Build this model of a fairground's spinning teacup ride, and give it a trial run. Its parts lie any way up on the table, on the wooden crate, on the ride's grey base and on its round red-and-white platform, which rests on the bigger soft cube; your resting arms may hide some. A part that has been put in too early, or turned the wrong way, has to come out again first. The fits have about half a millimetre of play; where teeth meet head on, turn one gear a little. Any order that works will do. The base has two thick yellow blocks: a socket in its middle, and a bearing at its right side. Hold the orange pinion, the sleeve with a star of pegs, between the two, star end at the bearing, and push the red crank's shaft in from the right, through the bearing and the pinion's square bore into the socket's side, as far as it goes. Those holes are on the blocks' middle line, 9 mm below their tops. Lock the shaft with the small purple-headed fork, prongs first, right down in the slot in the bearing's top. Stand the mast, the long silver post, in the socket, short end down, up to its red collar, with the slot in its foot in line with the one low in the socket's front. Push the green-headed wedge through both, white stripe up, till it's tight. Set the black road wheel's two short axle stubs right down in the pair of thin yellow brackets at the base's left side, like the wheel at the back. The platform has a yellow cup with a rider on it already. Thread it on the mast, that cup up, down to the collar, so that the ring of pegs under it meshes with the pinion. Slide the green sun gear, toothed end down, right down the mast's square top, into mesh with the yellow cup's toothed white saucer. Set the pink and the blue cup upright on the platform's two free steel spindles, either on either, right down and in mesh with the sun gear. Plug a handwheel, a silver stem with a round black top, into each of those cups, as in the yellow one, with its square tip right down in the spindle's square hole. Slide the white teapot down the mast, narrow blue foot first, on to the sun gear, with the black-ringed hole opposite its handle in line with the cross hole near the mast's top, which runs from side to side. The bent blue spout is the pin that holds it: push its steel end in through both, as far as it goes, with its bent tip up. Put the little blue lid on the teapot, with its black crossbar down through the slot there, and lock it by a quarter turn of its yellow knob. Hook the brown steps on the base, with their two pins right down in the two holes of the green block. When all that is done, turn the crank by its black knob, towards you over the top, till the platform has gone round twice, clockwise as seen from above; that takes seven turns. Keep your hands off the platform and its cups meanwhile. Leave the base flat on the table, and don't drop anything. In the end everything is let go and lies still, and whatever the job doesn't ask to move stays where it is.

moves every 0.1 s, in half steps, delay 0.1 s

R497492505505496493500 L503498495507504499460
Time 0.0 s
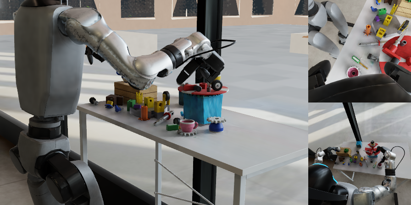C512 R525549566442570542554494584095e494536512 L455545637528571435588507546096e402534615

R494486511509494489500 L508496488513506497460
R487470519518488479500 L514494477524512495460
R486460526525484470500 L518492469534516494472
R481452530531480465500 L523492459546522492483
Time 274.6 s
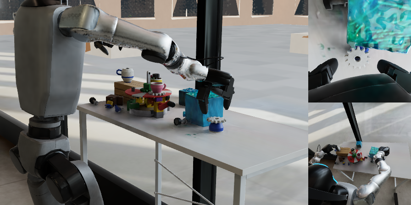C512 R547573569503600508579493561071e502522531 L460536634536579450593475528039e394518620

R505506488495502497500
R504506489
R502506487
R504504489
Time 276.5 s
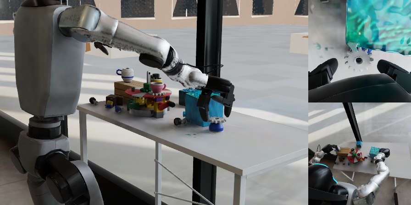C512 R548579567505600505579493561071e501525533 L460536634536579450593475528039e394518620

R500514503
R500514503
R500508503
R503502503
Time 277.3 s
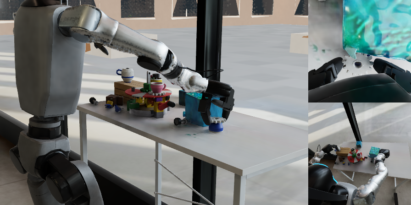C512 R548582568505600505579493561053e500527534 L460536634536579450593475528039e394518620

R498500504501500502460
R498500504501500502460
hold
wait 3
R498488501 L503494492503502495522
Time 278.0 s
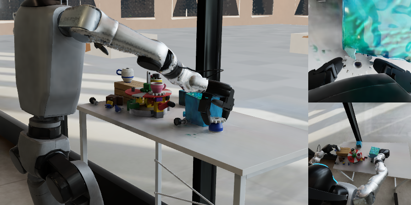C512 R548582568504600506579493561053e500527534 L460536634536579450593475528039e394518620

R500476500 L505490485505506488522
R507456486503504503490 L510482472509510476518
R513442473504508507490 L514476467511514470513
R508422464518510521490 L517470453514520458509
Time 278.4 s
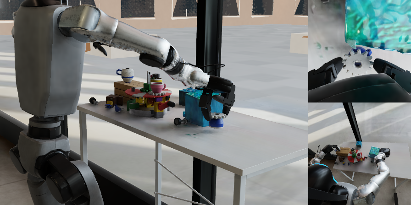C512 R549577566503600506580494560053e502523531 L461535631541577451591467524053e393519619

R498410470533508532490 L521468445517524450507
R467406513553494539490 L524472434521528442506
R441408560563480538490 L526476429523530438506
R417418597570468534490 L525486428521530439505
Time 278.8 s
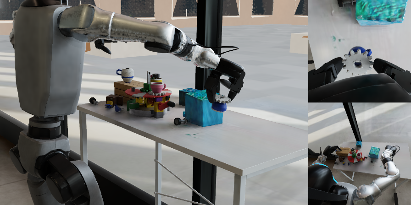C512 R548562562486596525583498556053e504514520 L465532623556567452579440509056e392524617

R409420606569466530490 L522494431521528442505
R398426611570466529490 L518508436517526450505
R394426609572468530490 L517514440517524456505
R387426602574470536490 L515518447515522460505
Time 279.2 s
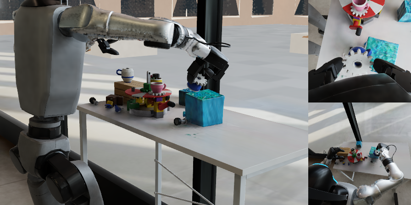C512 R532550579461575553572490568053e503513515 L470532613570550450553416490056e396533614

R382424596574470542490e495546507 L515518450515520463505
R384426580571476547490e491554508 L511520455513518470505
R392426568569480551490 L510518460510516475505
R410432549562486552490 L506514471505512485505
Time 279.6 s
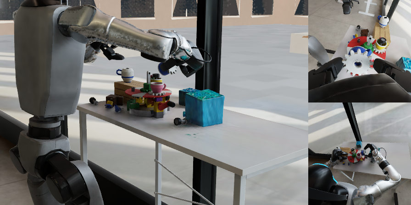C512 R509540595434531568566480573053e502522517 L473536607576538447530407477056e402538611

R420446536556488555490 L503508482502508493505
R435462520543490552490 L501504489499506498505
R443472510538492552490 L501500489499504498505
R453484504530492546490 L501500489500504500505
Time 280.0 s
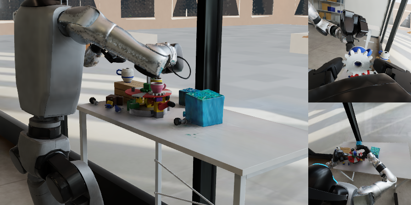C512 R497535600426495567567483572053e499530518 L474537606576536446527407476056e403539611

R457492500525492544490 L501498489500504500505
R463498495520492538490 L501500492498504501505
R469506492516492534490 L502500496497502500505
R482500495510496521490 L502498499499500498505
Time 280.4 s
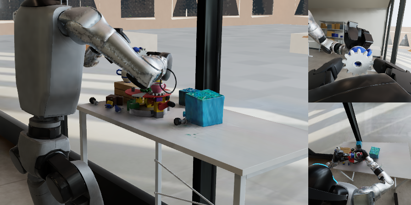C512 R490536600428468562567492573053e495536519 L474537604575537444527407475056e403539611

R492496497506498510490 L500498500499500498505
R496494498 L500498500500500500505
R496494498 L500500500500500500505
R496494498
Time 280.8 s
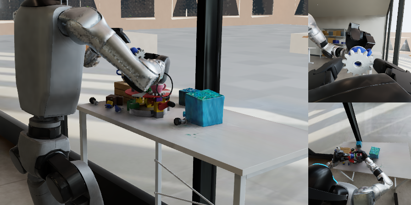C512 R489536600430463561567493574053e494538519 L474537604575536444527407476057e404539611

R495494497
R496494498
R499494498
R502496499
hold
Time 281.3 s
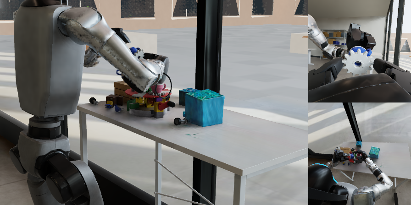C512 R488536599430462560567494574053e494539518 L474537604575536444526407476057e404539611

hold
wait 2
L509504495
L515506490
L515508490
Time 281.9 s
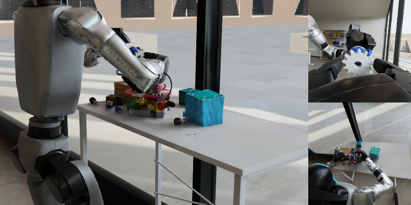C512 R488536599430461560567493574053e494538518 L474537604575536444526407475057e404539611

L513508491
L513508491
L516506491
L512508492
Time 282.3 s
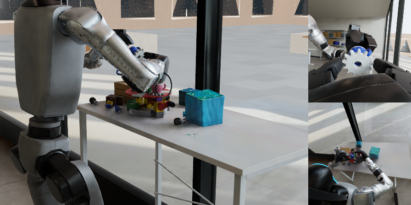C512 R488536599430461560567493574053e494538518 L477538602575536444526407475057e406540610

L512506492
L512506492
L509504495
L503504497
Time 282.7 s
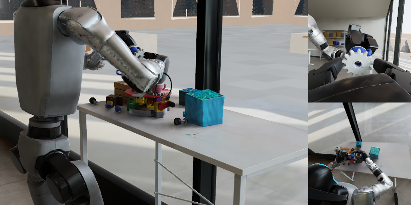C512 R488536599430461560567493574053e494538518 L479539601575536444526407475057e408541610

L502502499498500501460
L502502499498500501460
L500502497498500501460
L500502497498500501462
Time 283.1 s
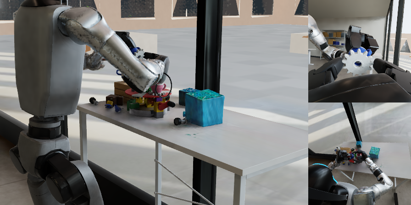C512 R488536599430461560567494574053e494538518 L479539601575536444526407475042e408541609

L500502497498500501462
L499502498498500501462
hold
hold
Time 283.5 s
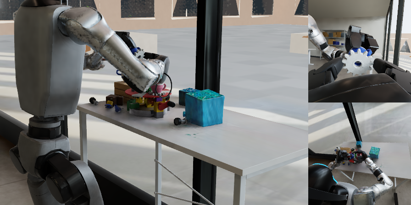C512 R489536599430461560567494574053e494538518 L479539601575536444527407476042e408541609

hold
hold
R498500501500500500521
R498500501502500499521
R498498501502500499517
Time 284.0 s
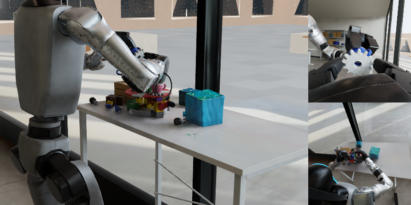C512 R488535599430461560567493574057e494538518 L479539601574537444528407476042e408541609

R500500500499500498511
R500504500497500500508 L501496502
R500504500497500500506 L501496502
R500502500500500500505 L501496502
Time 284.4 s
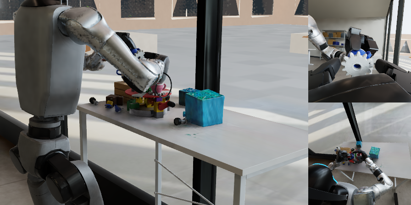C512 R488535599430461560567493574063e494539518 L479539600574537444528407476042e408541609

R500502500500500500505
R500500500500500500505
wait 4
R512506492
R521510484
R537514473498500494500
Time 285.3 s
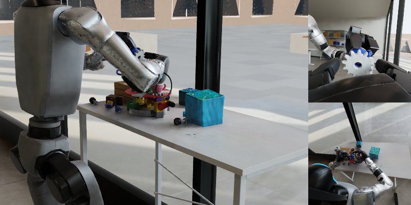C512 R489536599430461560567493574064e494538518 L479539601575536444527407476042e408541609

R548514466495502488500
R552508462489502470500 L507498496504502505490
R549502462485502455500 L513496494509504511490
R554498458477502438500 L519496494517506520490
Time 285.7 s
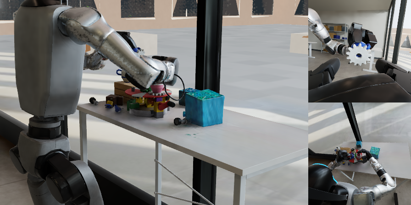C512 R496538593426472561566489574064e495534514 L480539601574538444528408474042e409541610

R557496456473502430500 L519498494521506527490
R560496453470500423500 L512504505529504536490
R560496453470500423500 L508512515534504542490
R558498454470502426500 L495522531539500551490
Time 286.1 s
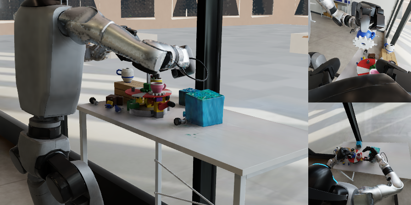C512 R506538585424515563558475577064e499524508 L482537601564557449541418460042e411536614

R555502454471502430500 L489530542540498555490
R551502458473502436500 L481538551540492555490
R548500461477500440500 L479540552539492554490
R545498466481500448500 L479546552535488552490
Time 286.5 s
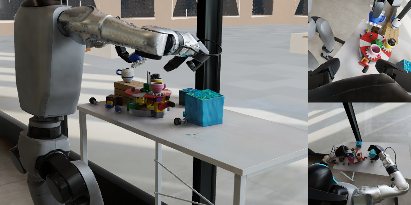C512 R515539578438554557546467582064e499516504 L480540609542585468563447443042e411528619

R542498469482502452500 L483546550532486549490
R528498481489502470500 L487544543525486544490
R518498490494502484500 L493542541524484540490
R509498498 L501542531522486534490
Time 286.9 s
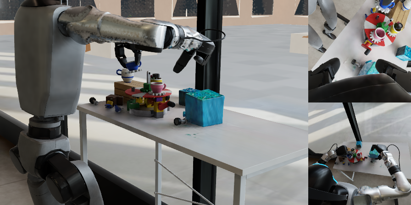C512 R520539573453572550537465586064e499513502 L477545616517598487577478440042e413524621

R507496496 L504542523521488533490
R507498496 L505542517514490522490
R507498496 L502540514510492515490
R506498498 L501534513505494506490
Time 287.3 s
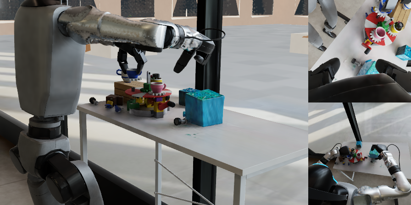C512 R520539573453573550536464586064e499513502 L478551618501600497582497443042e417524621

R506498498 L499528508
R504498499 L499516508
R504498499 L499506508
L501502507
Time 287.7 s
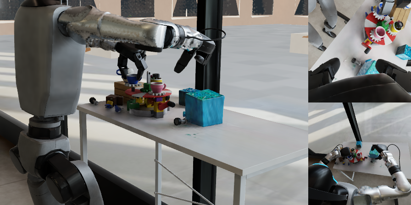C512 R520539573454573550537464586064e499513502 L478555618500600498582499443042e418525620

L500500506
L500500506
L500500506
L500500506
L500500506
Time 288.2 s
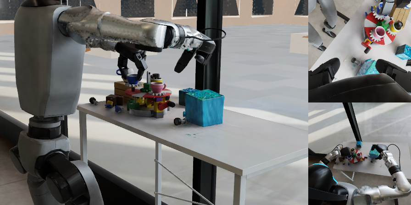C512 R520539573454573550537464586064e499513502 L478555618500600499583500444042e418525620

hold
hold
hold
hold
